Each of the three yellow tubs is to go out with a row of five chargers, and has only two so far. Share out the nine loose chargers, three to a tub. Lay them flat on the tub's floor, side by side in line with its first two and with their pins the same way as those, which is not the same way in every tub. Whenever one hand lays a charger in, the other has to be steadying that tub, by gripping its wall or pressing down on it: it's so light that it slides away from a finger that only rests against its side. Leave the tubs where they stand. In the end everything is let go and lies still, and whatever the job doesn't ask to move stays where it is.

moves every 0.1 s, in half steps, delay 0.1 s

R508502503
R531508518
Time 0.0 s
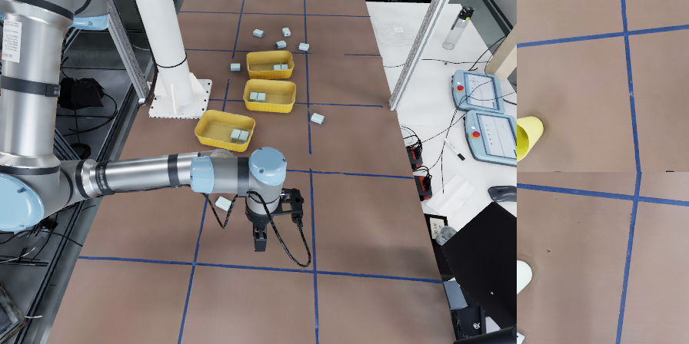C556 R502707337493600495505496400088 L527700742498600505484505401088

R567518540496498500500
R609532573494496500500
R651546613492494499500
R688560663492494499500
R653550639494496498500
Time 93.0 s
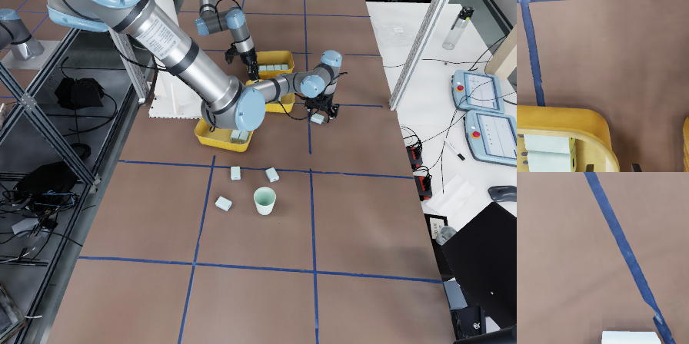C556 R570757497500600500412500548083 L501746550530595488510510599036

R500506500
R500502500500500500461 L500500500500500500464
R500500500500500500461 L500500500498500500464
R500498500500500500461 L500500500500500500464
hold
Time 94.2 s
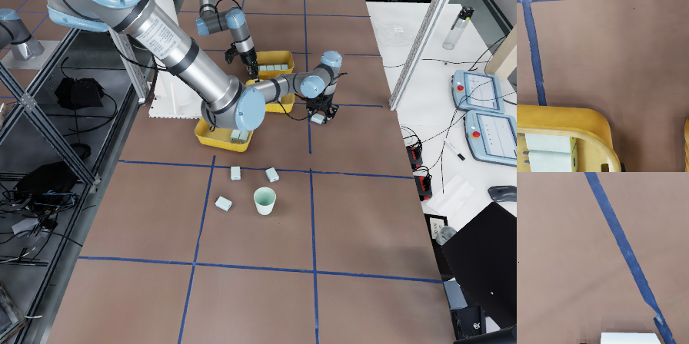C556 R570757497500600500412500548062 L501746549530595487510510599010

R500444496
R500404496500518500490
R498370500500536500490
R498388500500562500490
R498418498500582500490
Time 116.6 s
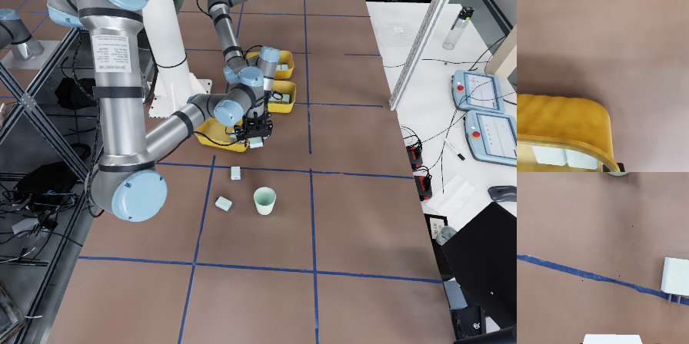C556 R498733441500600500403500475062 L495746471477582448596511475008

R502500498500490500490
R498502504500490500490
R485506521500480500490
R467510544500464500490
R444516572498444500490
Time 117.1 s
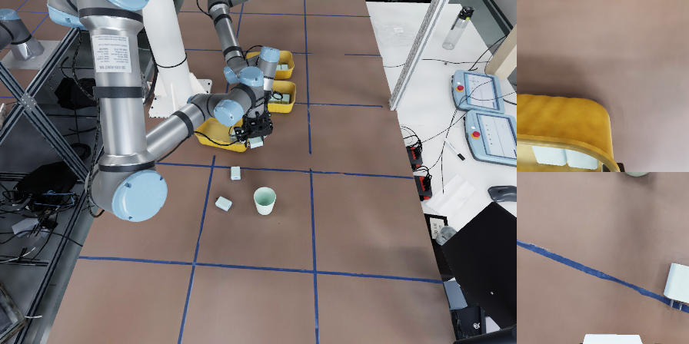C556 R497733442500600500406500466062 L495746471477582448596511475008

R422516595498424500490
R401518614498406502490
R386516625498396502490
R376512628500390502490
R373508624502392500490
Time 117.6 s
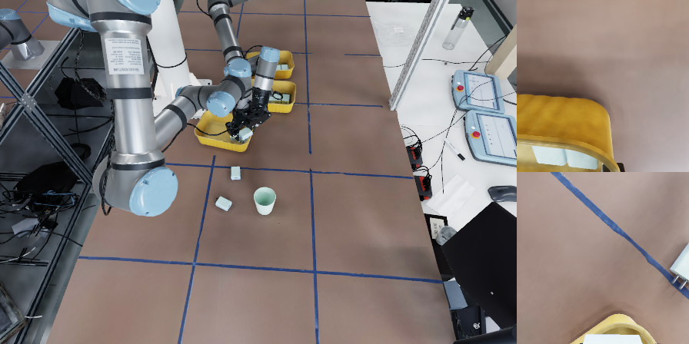C556 R484736458500600499430499428062 L495746471477582448596511475008

R381504612502400500490
R396500595502416500490
R420498571502438500490
R447498545502460500490
R468498526502478500490
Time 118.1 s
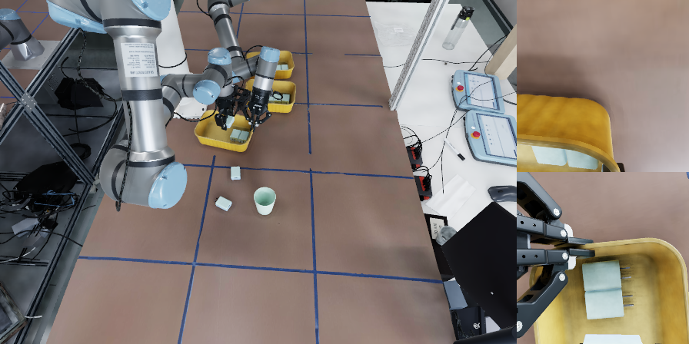C556 R469736472500600500467500406062 L495746471477582448596511475008

R483500513500490500490
R490500507
R494500504
hold
hold
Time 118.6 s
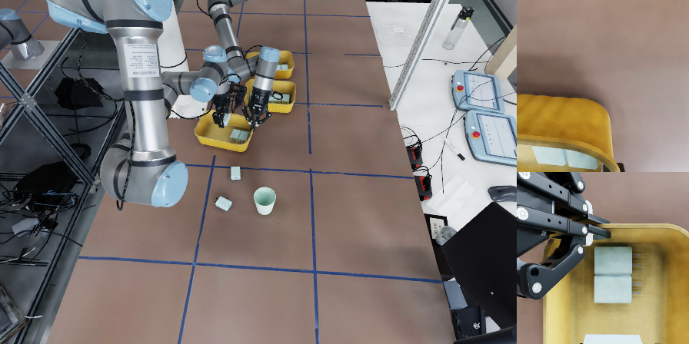C556 R466736474500600500474500403062 L495746471477582448596511475008

hold
hold
hold
hold
hold
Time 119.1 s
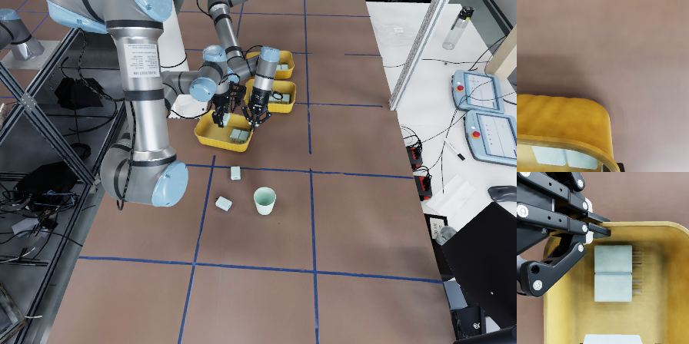C556 R466736474500600500473500404062 L495746471477582448596511475008

R502512498
R502522498
R502534498
R502542496
R502546496
R502548496
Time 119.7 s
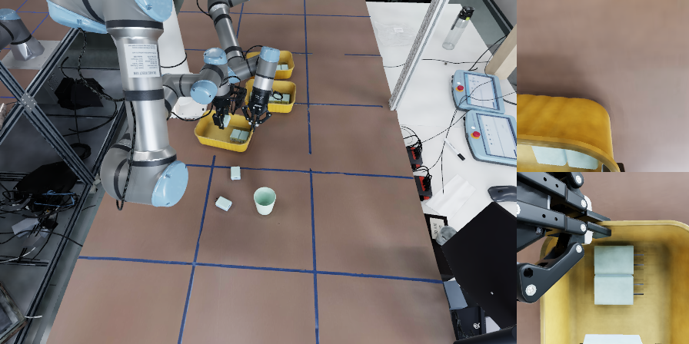C556 R466740474500600500473500404062 L495746471477582448596511475008

R502550496
R500550496
R500550496
R500550496
R502550496
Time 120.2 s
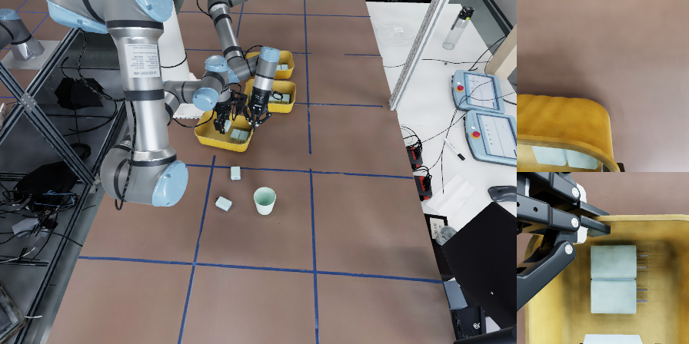C556 R466747474500600500473500404062 L495746471477582448596511475008

R504550496
R504546498
R504542498
R504534498
R504528498
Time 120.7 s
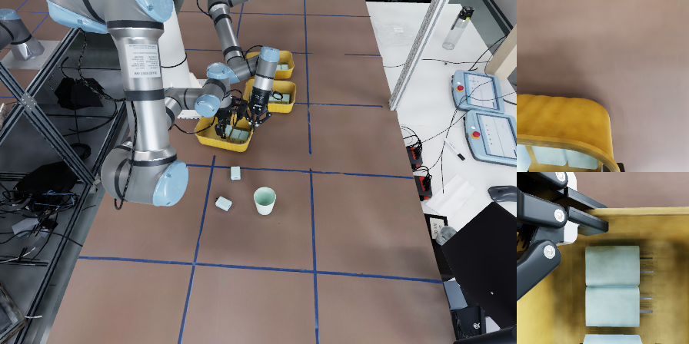C556 R467753474500600500473500404062 L495746471477582448596511475008

R504522500
R504516500
R502512500500500500514
R502508500500500500508
R500504500500500500508
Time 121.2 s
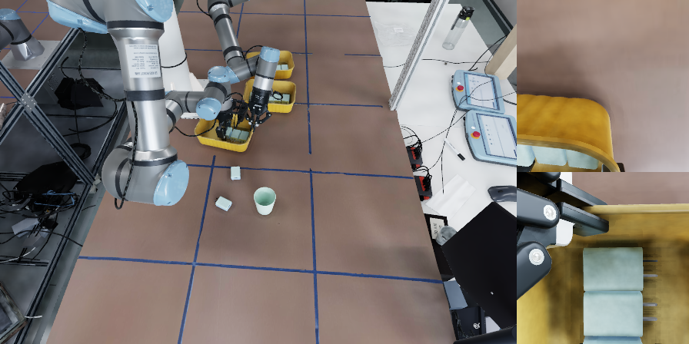C556 R467756473500600500473500404062 L495746471477582448596511475008

R500502498500500500508
R500492498
R500482498
R500458498
R500436498
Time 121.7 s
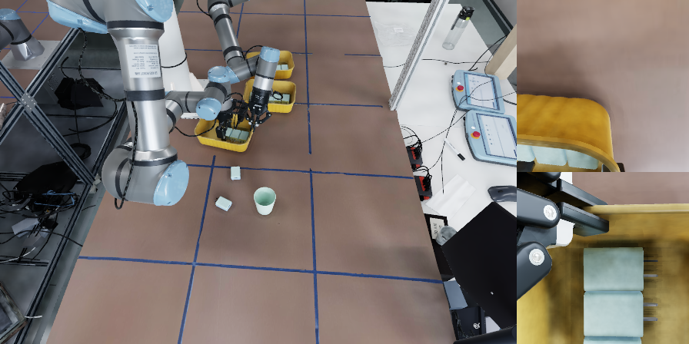C556 R467755474500600500473500404070 L495746471477582448596511475008

R502404498
R502380498
R510374461500500500508
R517374425500500500508
R525378390500500500508
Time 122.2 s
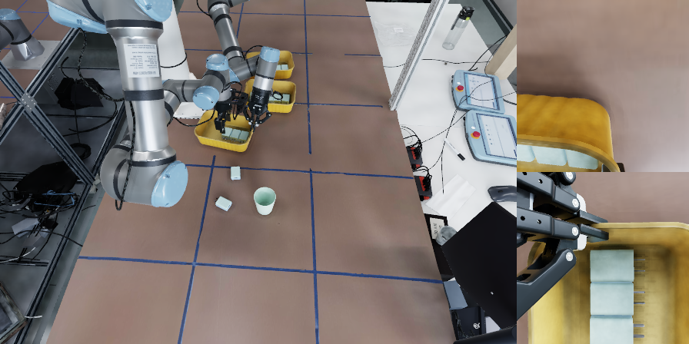C556 R468741472500600500473500404070 L495746471477582448596511475008

R530382368500500500508
R523412392
R515440425
R509466455
R505482478
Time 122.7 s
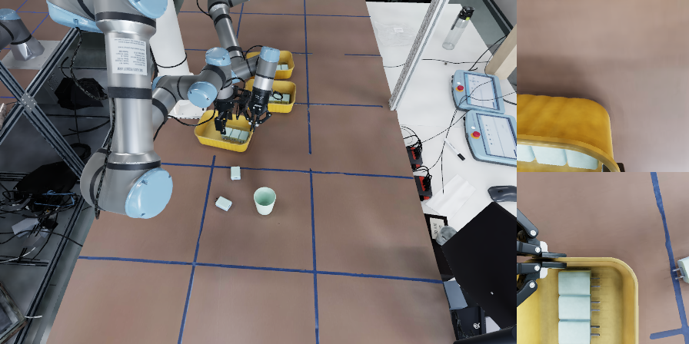C556 R471726456500600500473500404078 L495746471477582448596511475008

R501490488
R502494494
R500496496
hold
hold
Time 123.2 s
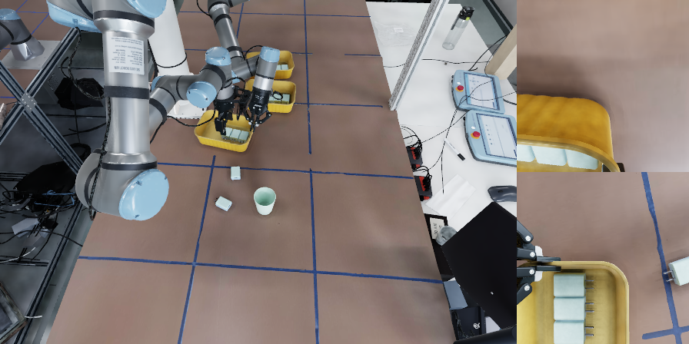C556 R472725455500600500473500404078 L495746471477582448596511475008

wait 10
R503510490500496500500
R512536461500484500500
R519566419500470500500
R524594370500456500500
R522610332500446500500
R517606321500444500500
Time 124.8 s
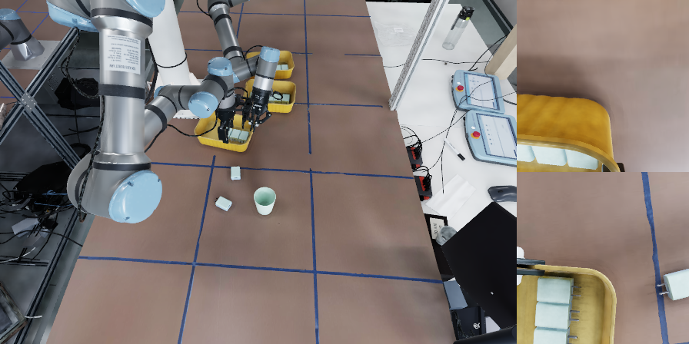C556 R474733445500600500486500401078 L495746471477582448596511475008

R510586341500452500500
R505556385500466500500
R502532428500480500500
R500516460500490500500
R499506480
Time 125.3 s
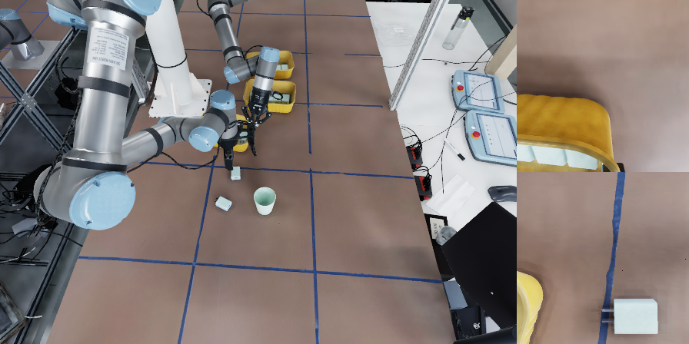C556 R475744426500600500506500400078 L495746471477582448596511475008

R499502490
R500500494
hold
hold
hold
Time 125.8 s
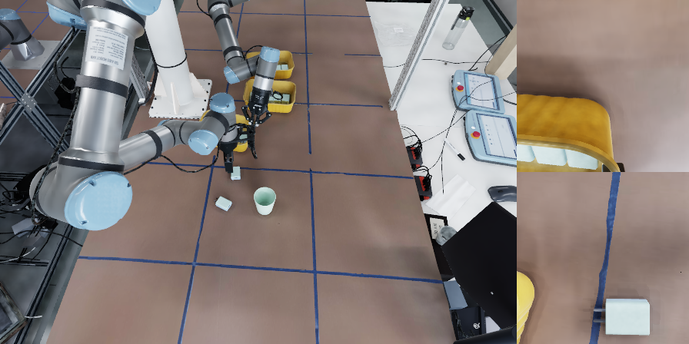C556 R475744425500600500507500400078 L495746471477582448596511475008

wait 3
R506510502
R514518501
R520528501
R524534501
R522538501
R520540501
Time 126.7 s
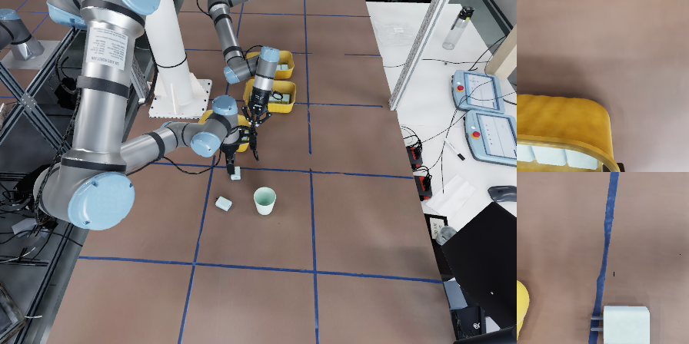C556 R477747425500600500507500400078 L495746471477582448596511475008

R516542501
R512544501
R508542501
R504540502
R502534502
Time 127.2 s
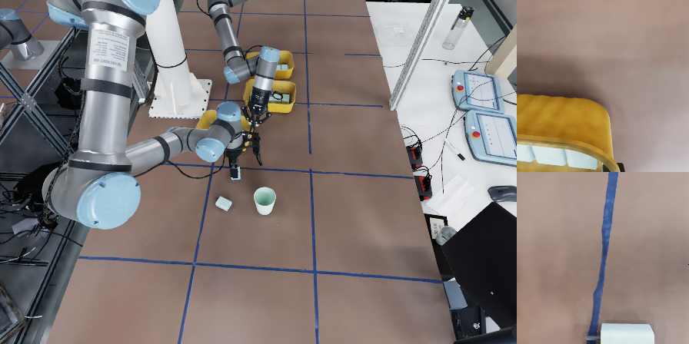C556 R479754424500600500507500400078 L495746471477582448596511475008

R500528502
R500520502
R500516502
R500510504
R500508504
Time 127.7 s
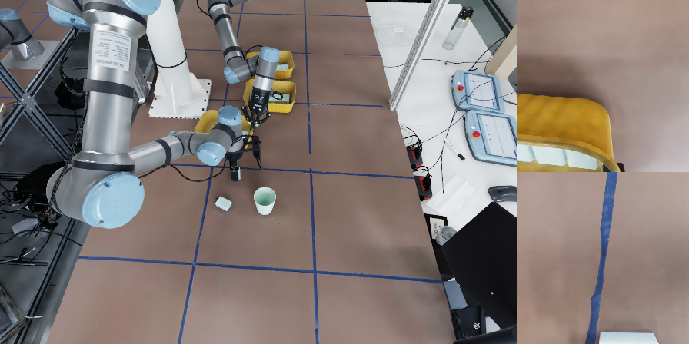C556 R479757424500600500507500400078 L495746471477582448596511475008

R500504504500500500466
R498502502500500500466
R498500502500500500466
hold
R500490502500500500482
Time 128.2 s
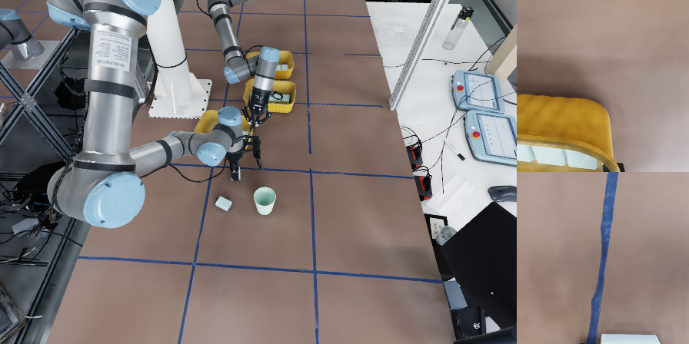C556 R479757424500600500507500400062 L495746471477582448596511475008

R500482502500500500482
R500460502500500500482
R500442500
R500414500
R498394502
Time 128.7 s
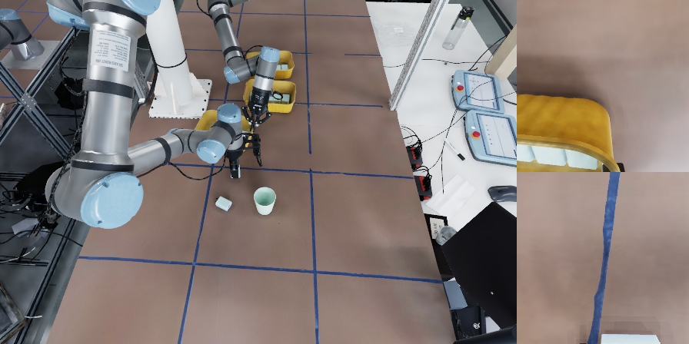C556 R479752425500600500507500400062 L495746471477582448596511475008

R498378502500484500490
R498368502500466500490
R498396502500424500490
R498428502500386500490
R498458500500356500490
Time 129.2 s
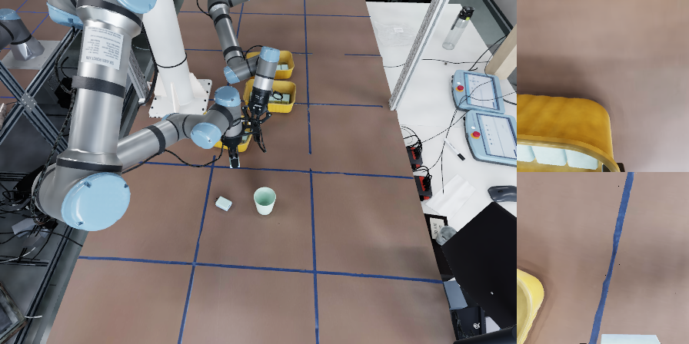C556 R479736425500600500526500403062 L495746471477582448596511475008

R500478500500336500490
R500490500500326500490
R500494500500322500490
R500496500498318500490
R500498500498316500490
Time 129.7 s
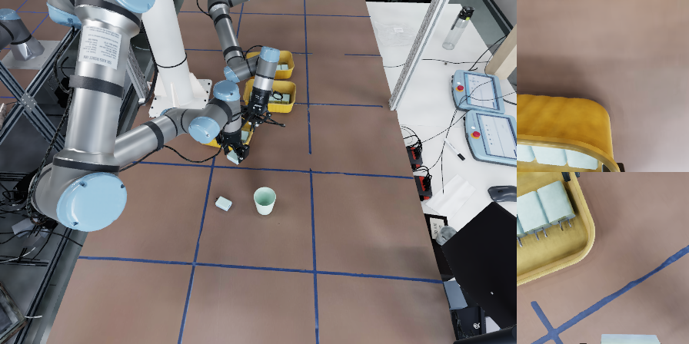C556 R479733425500600500585500448062 L495746471477582448596511475008

R500498500498356500490
R498500500500396500490
R500500500500436502490
R500500500500466500490
R500500500500484500490
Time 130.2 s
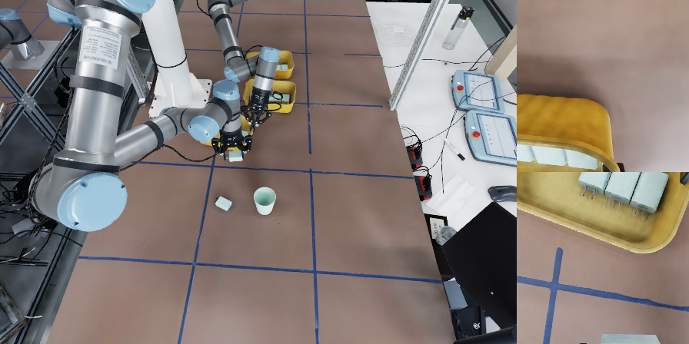C556 R479733425500600500599500512062 L495746471477582448596511475008

R498500506500488500490
R496504526500480500490
R488510557498464500490
R478516594498442500490
R466520626498422500490
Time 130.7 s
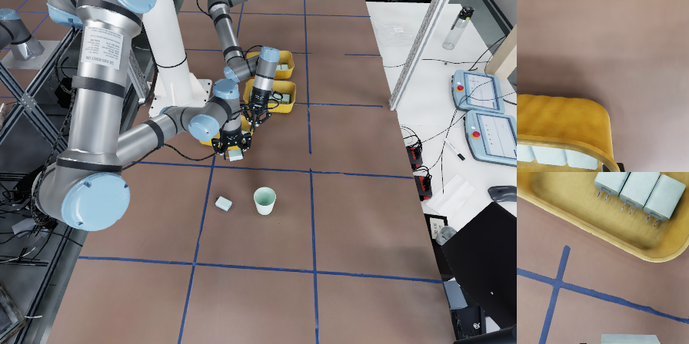C556 R478734429500600499597500526062 L495746471477582448596511475008

R452520655498406502490
R437518674500394502490
R423514687500386502490
R413508688502384502490
R409502680502388500490
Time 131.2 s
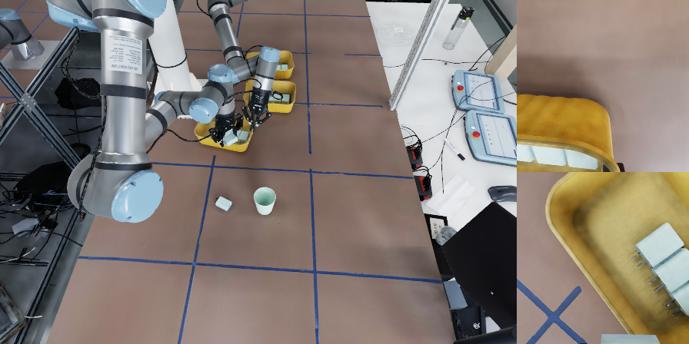C556 R470737453500600499570501571062 L495746471477582448596511475008

R410496662502398500490
R420492635502416500490
R436492600502436500490
R458492565502460500490
R474494538502476500490
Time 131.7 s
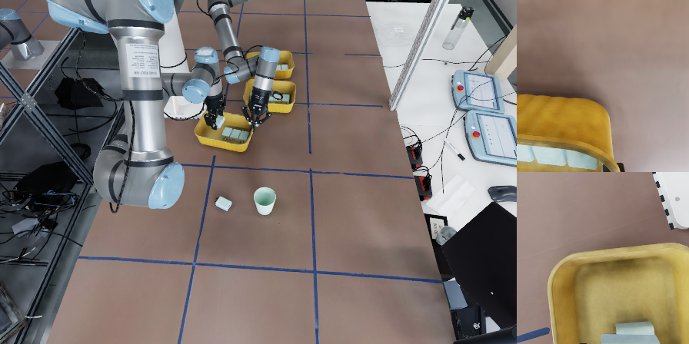C556 R459736474500600499531500595062 L495746471477582448596511475008

R487496521500488500490
R493498510
R496498506
R498498504
hold
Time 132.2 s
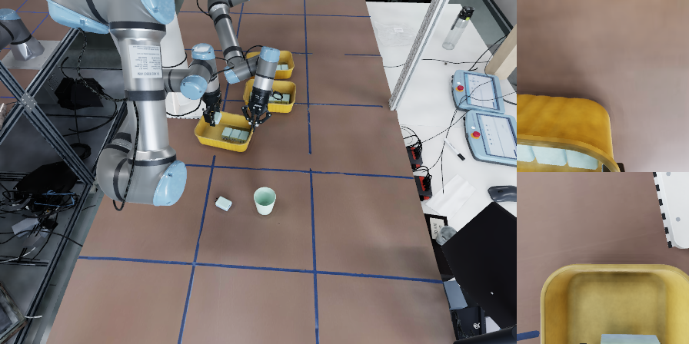C556 R457736476500600499526501597062 L495746471477582448596511475008

hold
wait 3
R500512498
R500524498
R500534498
R500544496
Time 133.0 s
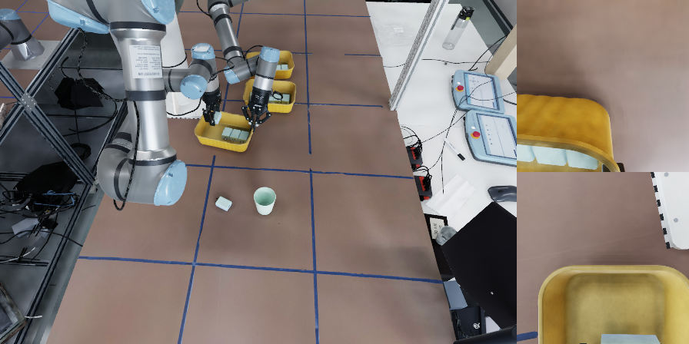C556 R457737477500600500526500597062 L495746471477582448596511475008

R500548496
R500550496
R500550496
R500550496
R500550496
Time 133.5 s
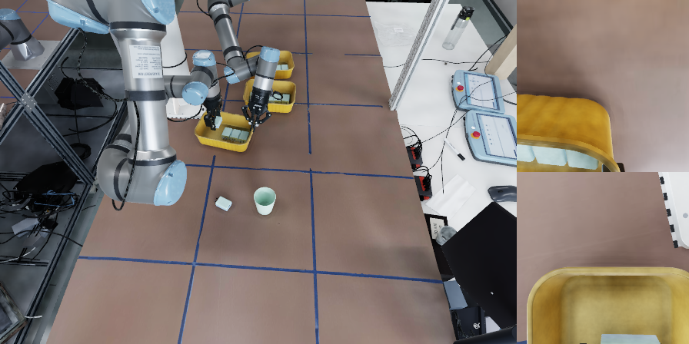C556 R457743476500600500526500597062 L495746471477582448596511475008

R502550498
R502550498
R504550498
R504546498
R504542498
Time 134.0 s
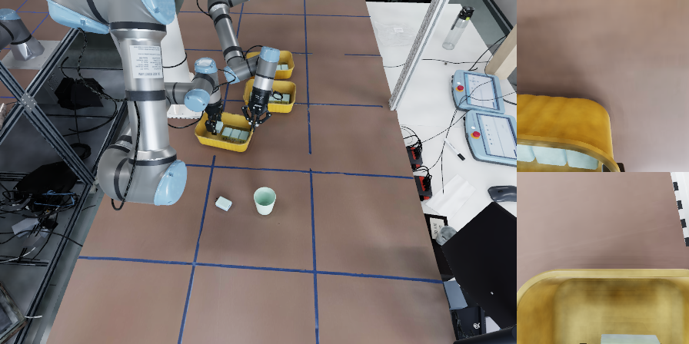C556 R457751476500600499526500597062 L495746471477582448596511475008

R504534498
R504528498
R504522498
R504516498
R502512500500500500514
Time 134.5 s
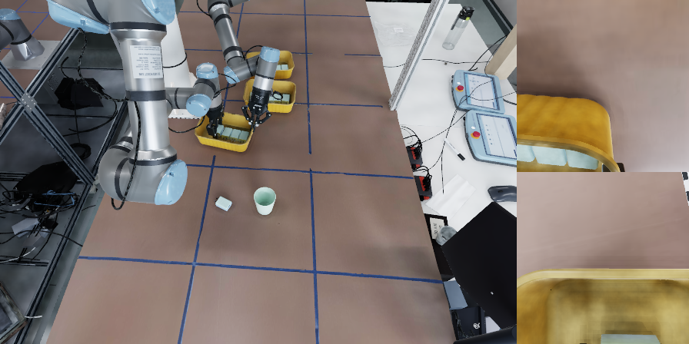C556 R458756476500600499526500597062 L495746471477582448596511475008

R502508500500500500508
R502504500500500500508
R502502498500500500508
R502492498
R502480498
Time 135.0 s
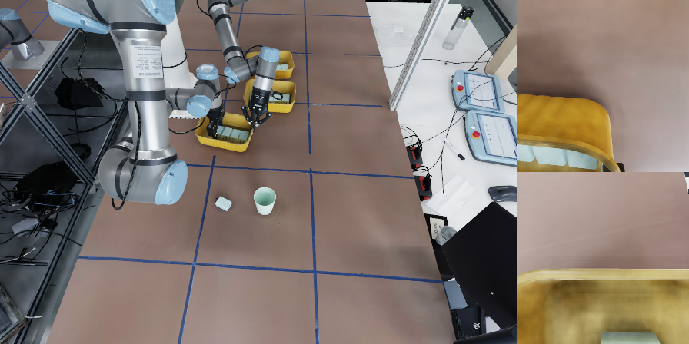C556 R458756476500600500526500597070 L495746471477582448596511475008

R502456498
R500436498
R500406498
R500382498
R504374460500500500508
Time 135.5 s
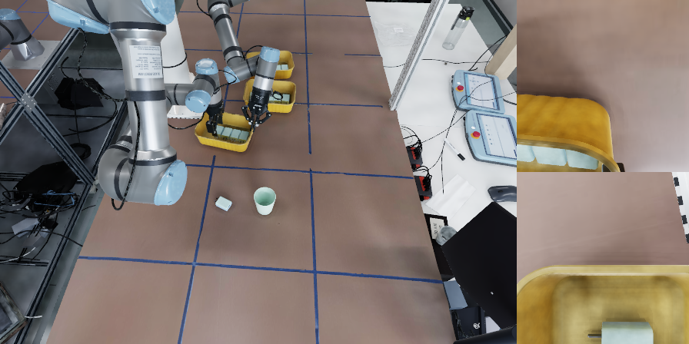C556 R458747476500600500526500596070 L495746471477582448596511475008

R509374421500500500508
R513378385500484500508
R516384363500466500508
R511412389500468500500
R507440421500446500500
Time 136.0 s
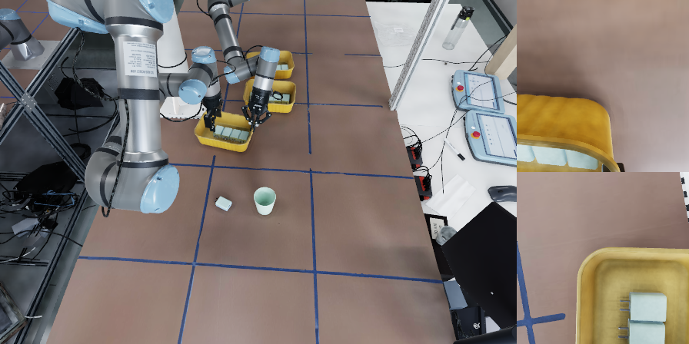C556 R460729462500600500519500598078 L495746471477582448596511475008

R503464456500430500500
R501482478500412500500
R499490490500398500500
R500494496500418500500
R500496498500442500500
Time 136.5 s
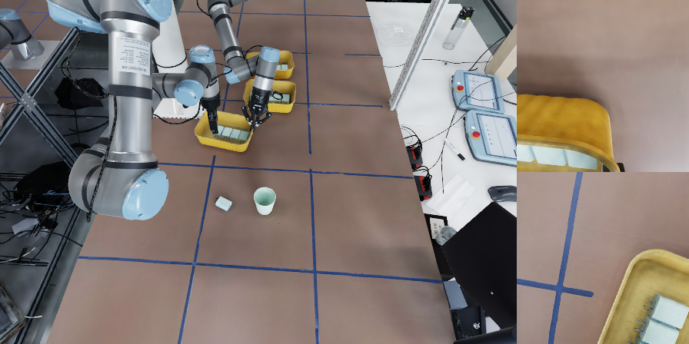C556 R460725457500600500478500598078 L495746471477582448596511475008

R500498498500468500500
R500498498500484500500
R500498498500492500500
R504502494
R511512481500492500500
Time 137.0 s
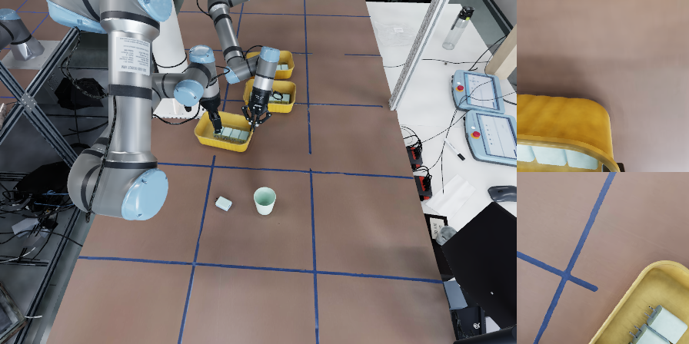C556 R460725457500600500464500593078 L495746471477582448596511475008

R520526461498486500500
R530542432498476500500
R540556401498466500500
R546566371498456500500
R550572343498448502500
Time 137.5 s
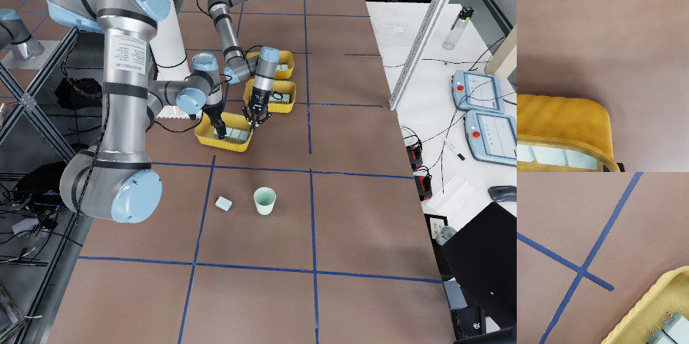C556 R464730448500600499452501588078 L495746471477582448596511475008

R547572317498444502500
R542568299500440502500
R531560288500440502500
R521550286502442500500
R509540295502446500500
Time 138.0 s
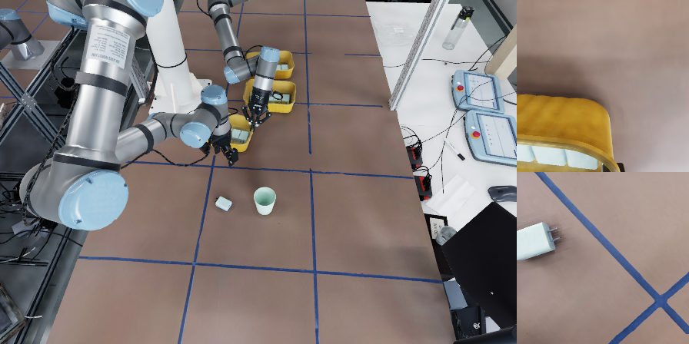C556 R471740420500600499426501568078 L495746471477582448596511475008

R498530314502452500500
R492520342500460500500
R491514380500472500500
R491508420500484500500
R495506454500492500500
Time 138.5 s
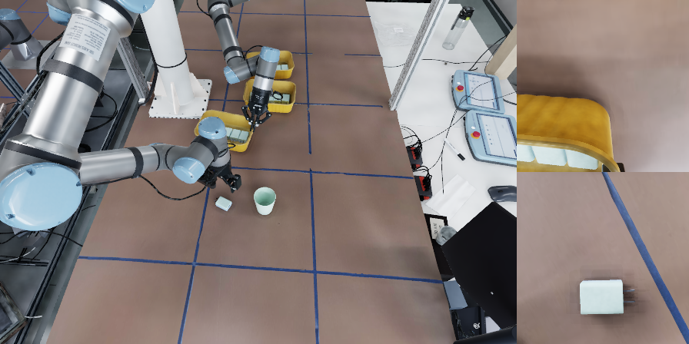C556 R471744396500600500413500549078 L495746471477582448596511475008

R496504474
R497502488
R498502492
R500502496
hold
